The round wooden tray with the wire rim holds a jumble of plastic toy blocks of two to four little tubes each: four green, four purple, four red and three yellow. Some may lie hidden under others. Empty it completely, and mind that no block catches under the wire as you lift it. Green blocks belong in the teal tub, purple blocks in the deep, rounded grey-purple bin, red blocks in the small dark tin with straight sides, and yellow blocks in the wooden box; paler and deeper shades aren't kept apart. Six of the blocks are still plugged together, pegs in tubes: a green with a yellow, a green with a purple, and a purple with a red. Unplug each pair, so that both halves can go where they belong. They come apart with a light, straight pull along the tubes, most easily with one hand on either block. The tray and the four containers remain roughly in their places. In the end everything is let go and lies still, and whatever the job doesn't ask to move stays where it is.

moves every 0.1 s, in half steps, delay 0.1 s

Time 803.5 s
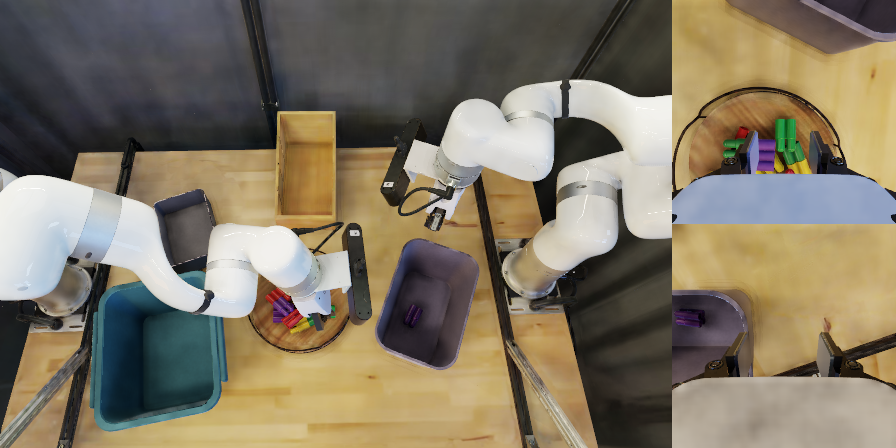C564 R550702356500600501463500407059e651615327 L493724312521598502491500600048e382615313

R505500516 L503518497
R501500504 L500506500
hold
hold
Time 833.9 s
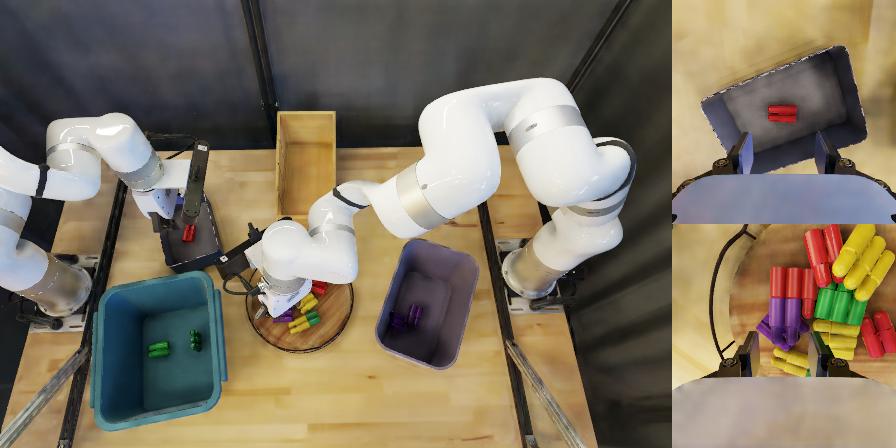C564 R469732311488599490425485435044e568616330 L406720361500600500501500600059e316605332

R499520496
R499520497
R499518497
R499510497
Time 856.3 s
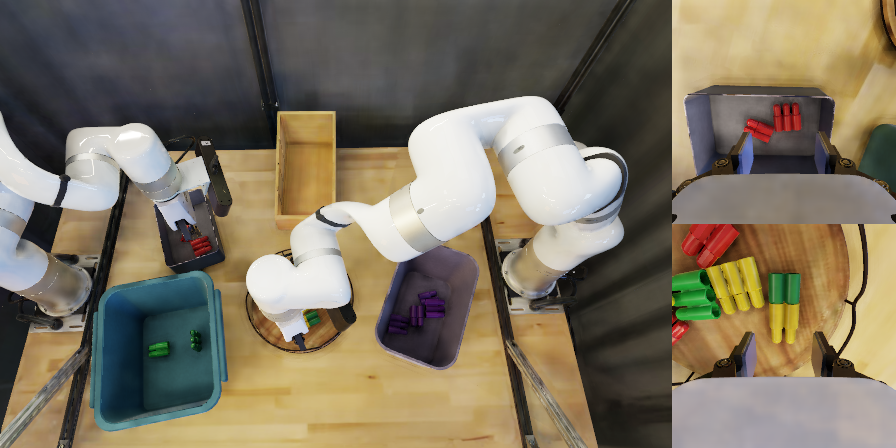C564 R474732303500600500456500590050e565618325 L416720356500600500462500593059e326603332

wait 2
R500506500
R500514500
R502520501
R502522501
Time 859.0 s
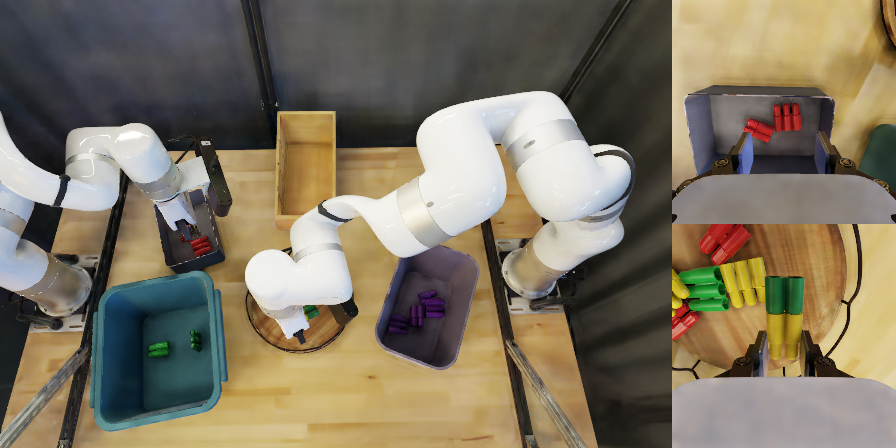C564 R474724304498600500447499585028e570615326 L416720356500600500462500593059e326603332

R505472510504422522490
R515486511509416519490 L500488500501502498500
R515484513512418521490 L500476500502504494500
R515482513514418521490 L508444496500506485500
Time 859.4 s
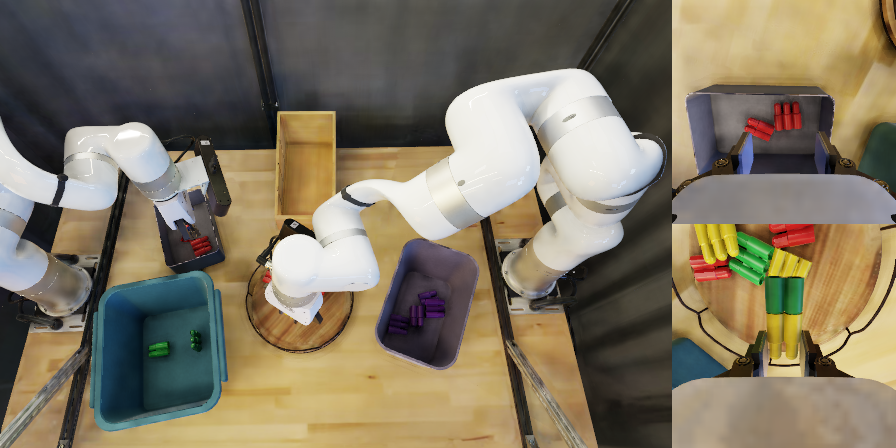C564 R475719307481598500408482536028e579609330 L416718356502600501464500593059e321604332

R516484516519420521490 L511422491500510479500
R517486518523420522490 L536402478504514468500
R519486519524420522490 L554396461504518461500
R519488521529422522490 L580418439506520462500
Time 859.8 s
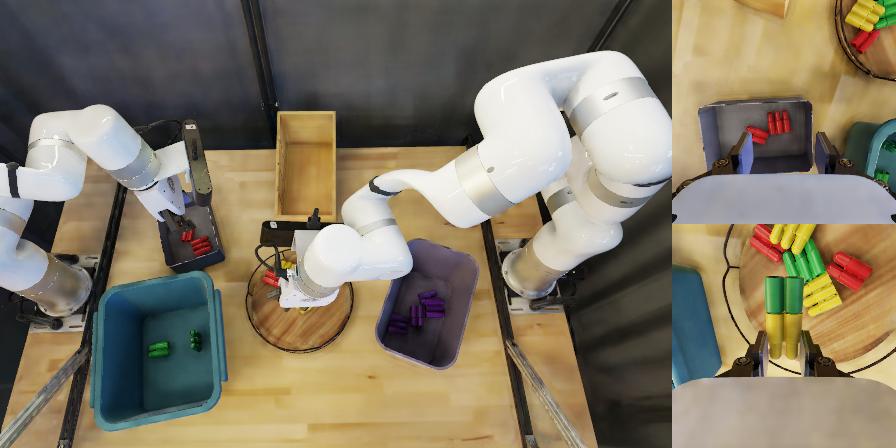C564 R477715311465593499411466471028e587606333 L422700351521598501473505596059e310608333

R517490520531424520490 L596444428508518463500
R517490518535426522490 L599480418508516469495
R515490519537428522490 L599500418508514473495
R517490520541428521490 L597512417510516476494
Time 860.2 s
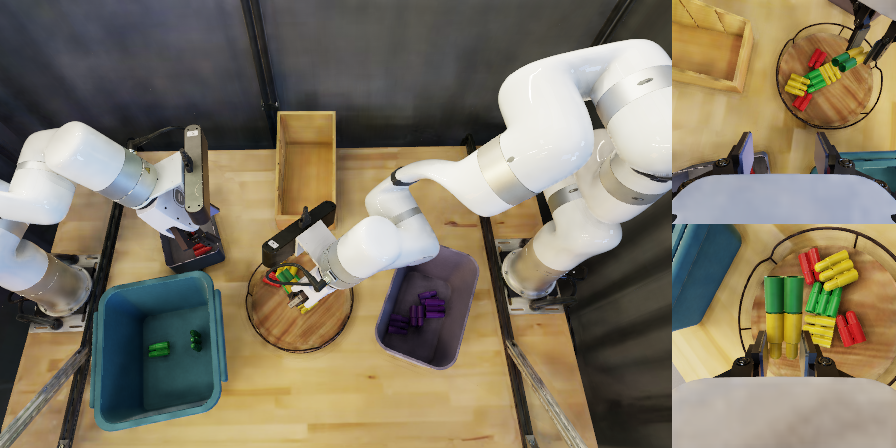C564 R479712314450586498451469419028e594604335 L444691336547588502485505599056e313607334

R516490524545432523490 L597512417510516476500
R510490522540442521490 L583514430509512480500
R505490518533456517490 L569514440509510486500
R502490515524470512490 L536510465504506493500
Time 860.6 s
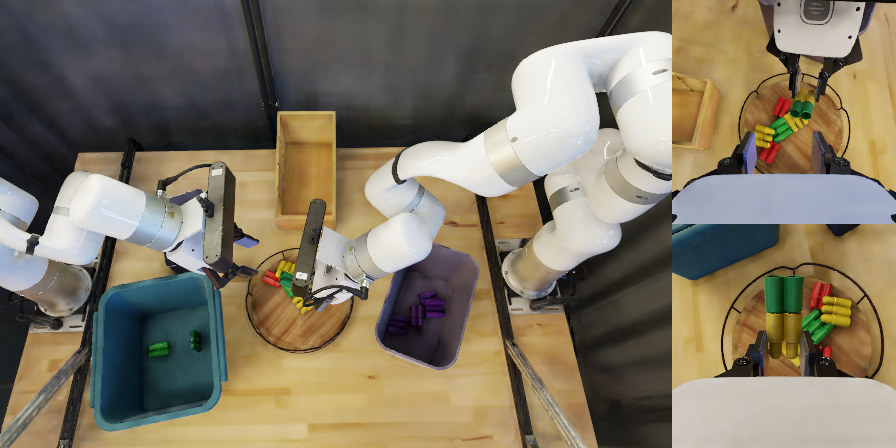C564 R482711317439579498493492401028e596603337 L462692322562579503494501600053e328602329

R497490510514480509490 L520506477503504497500
R498494508511484506490 L519502485502502494500
R496496505507492504490 L512504487
R497498501 L502506494
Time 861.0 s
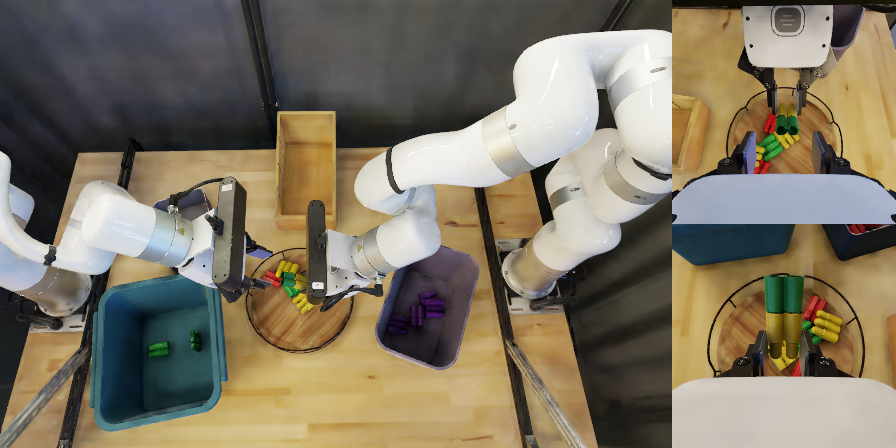C564 R482710319436577497504500400028e596604337 L466692318564576502496500600053e334601326

R496496499 L500502500
hold
hold
hold
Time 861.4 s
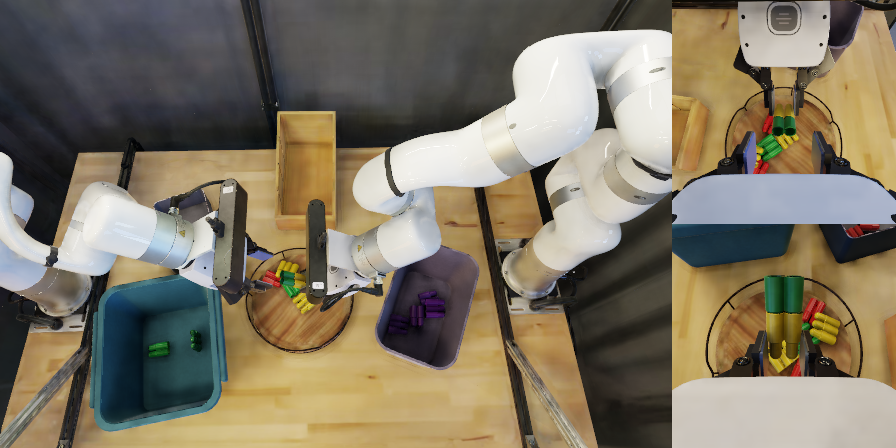C564 R482710319436576498504500400028e595604337 L466692318564577502496500600053e336601326

L506508500
L510516501
L518530502
L525538501
L525540500
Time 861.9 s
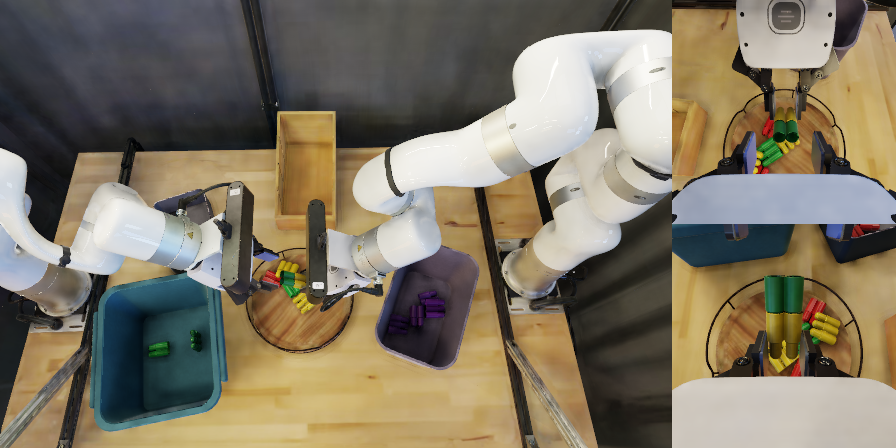C564 R482710319436576497504500400028e595604337 L470697319565576503496500600053e342601325

L524536497
L522528496
L518522495
L510510495500500500460
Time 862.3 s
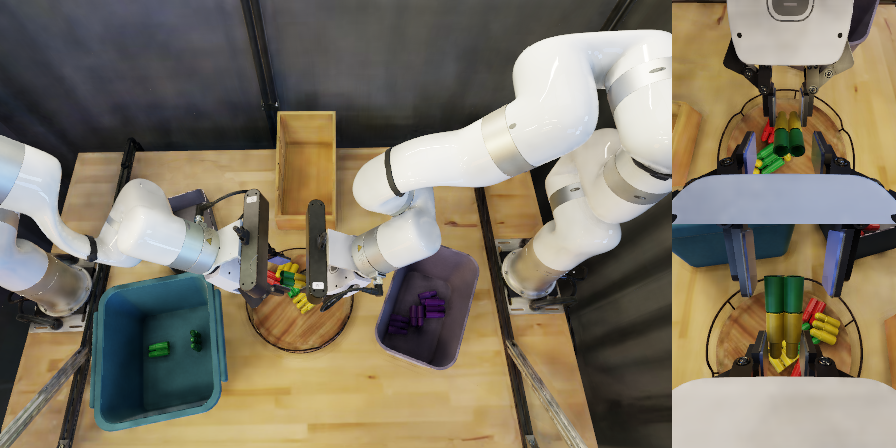C564 R482710319436576497504500400028e595604337 L474703319564577503496500600053e350601325

L505502497500500500460
L503498499502500501460
L500500500500500500472
L500498500500500500472
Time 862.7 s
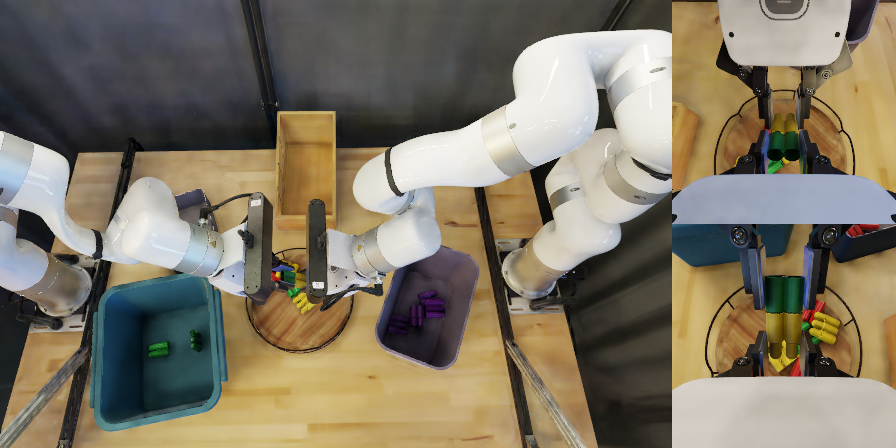C564 R482710319436577497504500400028e595604337 L475704318564577503496500600029e352602325

L499500502500500500472
R500502500 L497498501
R502502501 L496496501
R504504499 L489492501
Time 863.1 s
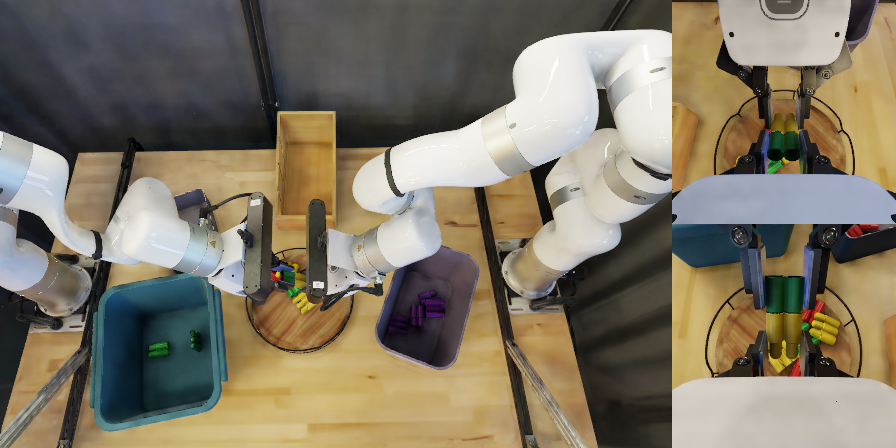C564 R482709319435576498504500400028e595604337 L474703319564577503496500600029e351601325

R507506498 L487488500
R507506498 L483488501
R506506500 L482486503
R506506502 L480486502
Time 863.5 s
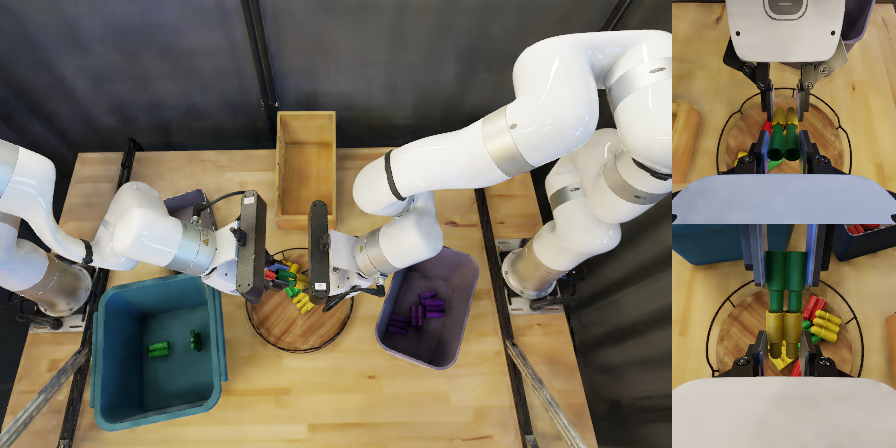C564 R483710318436576497504500400028e595604337 L471701319564577503496500600029e346601325

R506506502 L480486502
R504504501 L487490502
L491492501
L496496499
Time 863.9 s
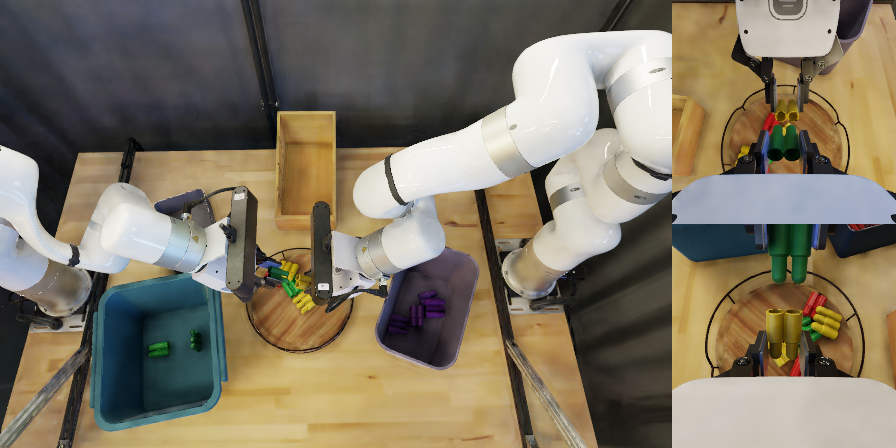C564 R484711318436576497504500400028e595604337 L469699319564577503496500600029e342601325

hold
hold
hold
R500504513499500496490 L487500489503502505490
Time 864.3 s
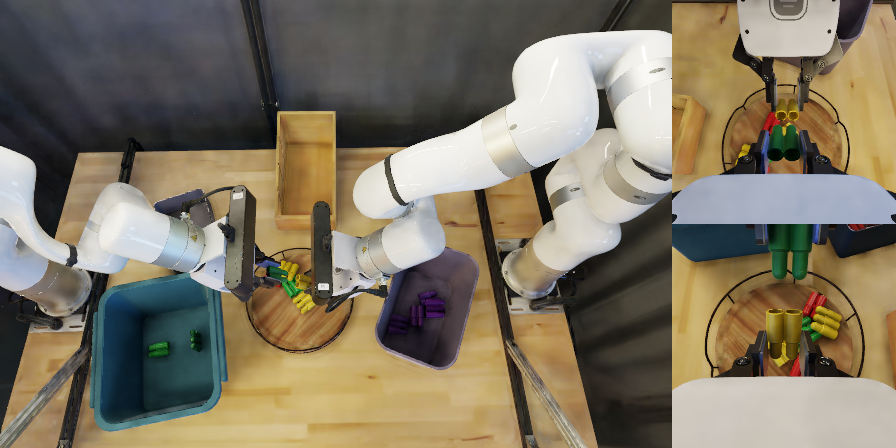C564 R484711319436576497504500400028e595604337 L468699319564577503496500600029e340601325

R499506525500500494490 L474502481504504508490
R499514544501504490490 L450500459506512514490
R499512542500502487490 L461502471505510512490
R501514542499504489490 L455494463505510512490
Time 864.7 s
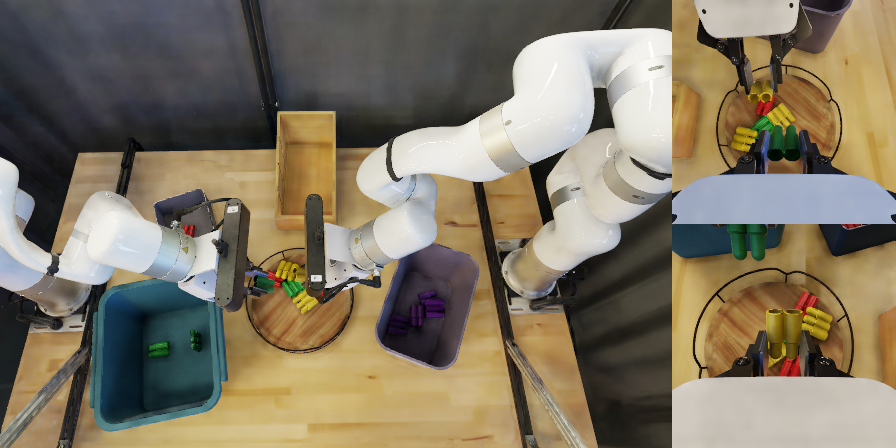C564 R482712325440580498505501400028e595604338 L461699312558582502502496600029e335601326

R503512537501502490490 L464502480505506510490
R507512525499500489490 L490492484
R500510534499502489490 L448504465505512516490
R499512544498500485490 L449506463505512516490
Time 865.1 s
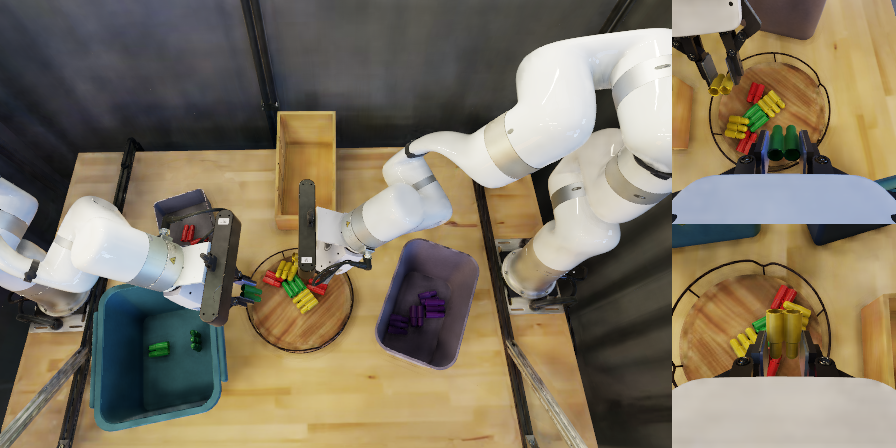C564 R482714333445583500503502400028e596603338 L452701308548588503509492599029e330602328

R504512535496498486490 L487490481
R500520565496498478490 L452502466505510516490
R489526608499500470490 L399508426511524531490
R476520635501506471490 L388498404509532530490
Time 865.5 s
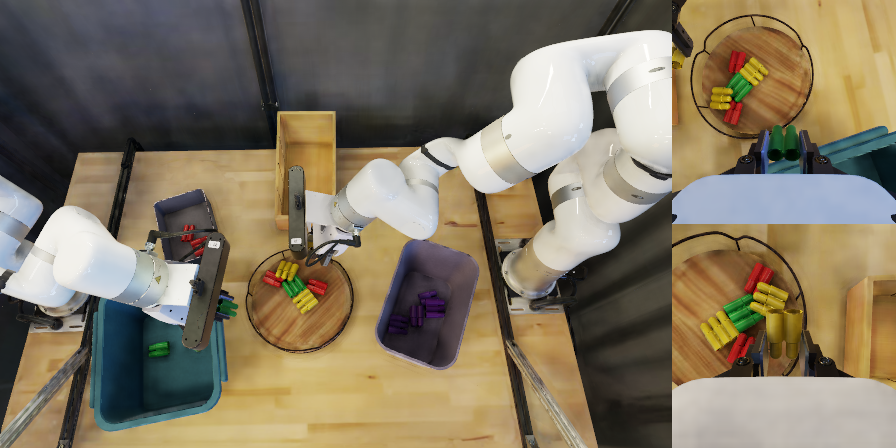C564 R482719348460592498505500400028e592605339 L439702298536593503520489597029e325603331

R476520635500506473490 L392500409506526527490
R476522635500502473490 L392506411504524526490
R478524631501502475490 L410520428502528528490
R477524627503504478490 L430530442502530532490
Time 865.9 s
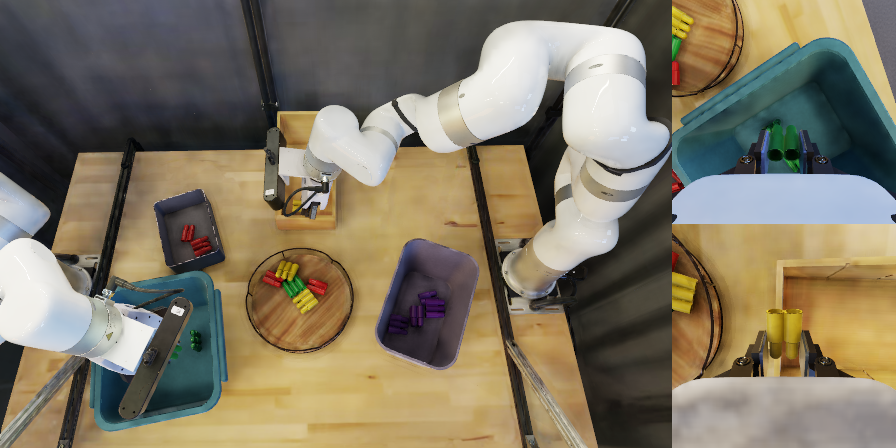C564 R479724375481598498504499400028e579610344 L417704281516599501542493591029e324603335

R481524601503504478490 L463552472502524528490
R486524579501502475490 L490566491500520521490
R489532541502500480490 L496598505502508515490
R490540518504500489490 L497622503502500507490
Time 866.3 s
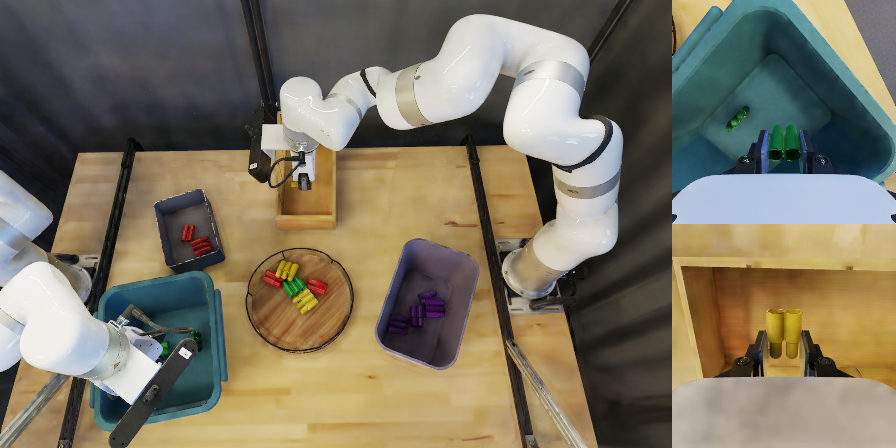C564 R477729391498600500502500400028e566618350 L414717276502600499554500584029e335601330

R497550501 L487614507
R500558500 L485590508
R504546499 L492558504
R505536497 L492542504
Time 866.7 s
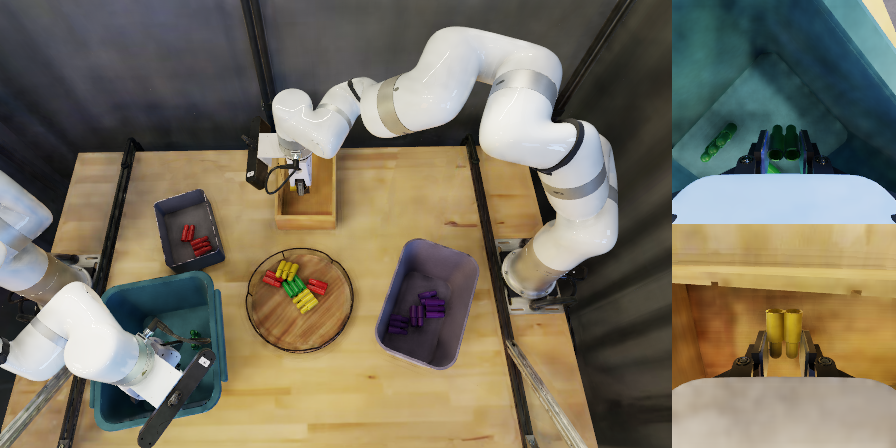C564 R477740391500600500502500400028e561622351 L412735277500600500554500584029e346601322

R502516501498502499518 L496520501500500500518
R502506501498502499518 L495508503500500500518
R499498502500500500516 L497502501500500500516
R498498499500500500506 L500500500500500500505
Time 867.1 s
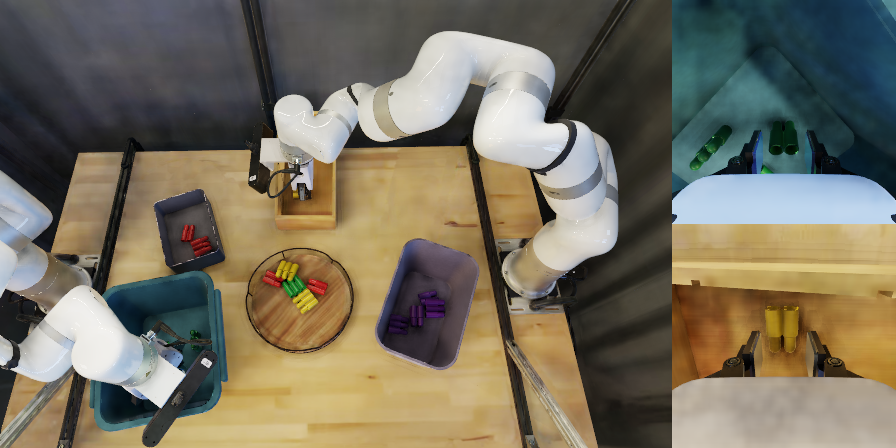C564 R477742391500600500501500400044e560624352 L412738277500600500554500584045e349601320

hold
hold
hold
hold
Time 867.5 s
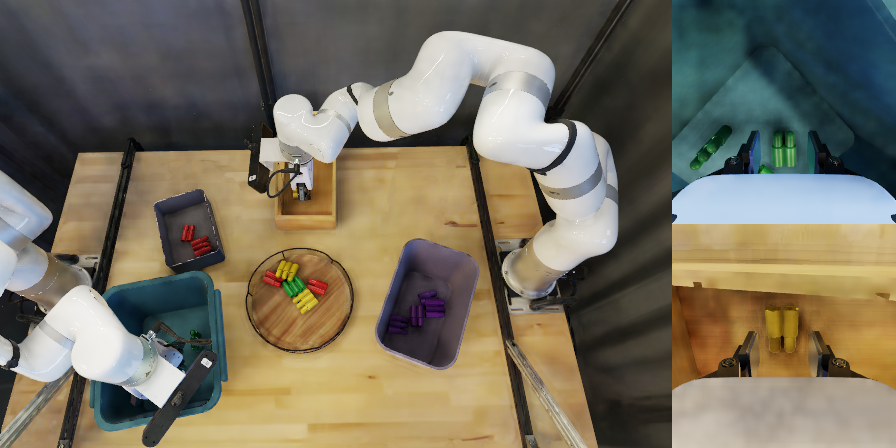C564 R477741391500600500501500400045e561623352 L412738277500600500554500584045e349601320

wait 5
R500486500
R500472500
R497440501499494502500
R499416504499490502500
R493426496494476506500
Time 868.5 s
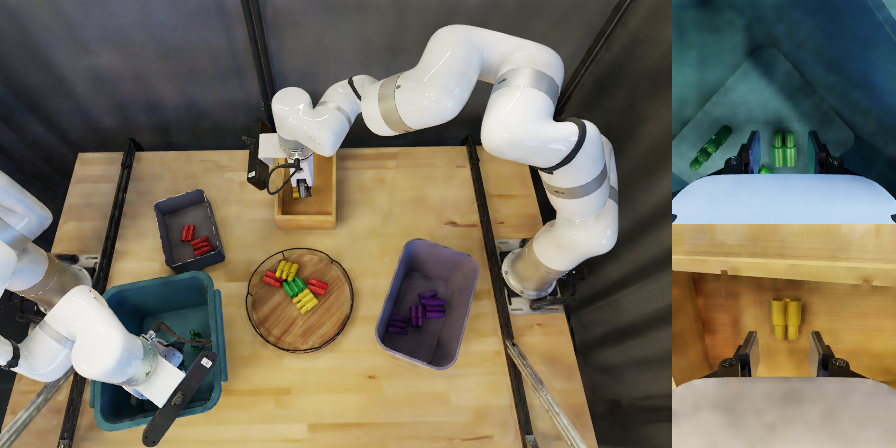C564 R477731391501600499505499400045e564620351 L412738277500600500554500584045e349601320

R491450482489462509500
R490474432485454508500
R484482386484448510500
R482494356481436515506 L500484500
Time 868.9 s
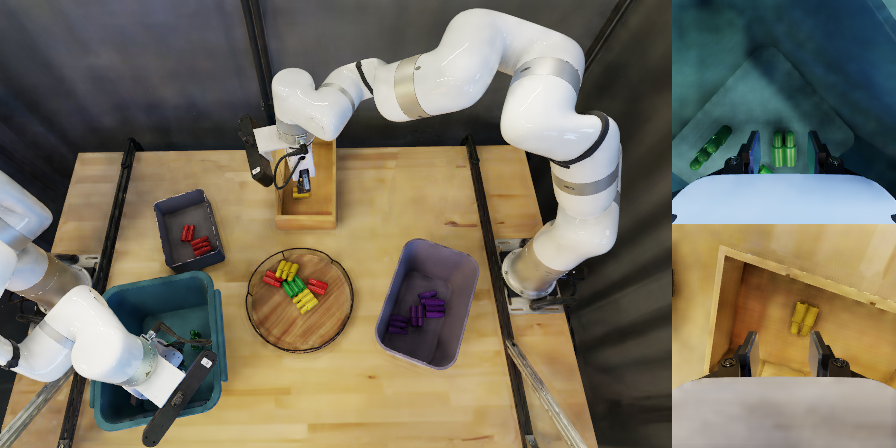C564 R475724378496599488539491409045e568617351 L412738277500600500554500584045e347601321

R484500352479430519506 L500470500
R486502353483432522506 L505430497
R485502348485434522500 L503400497
R490514373485442522500 L511382491
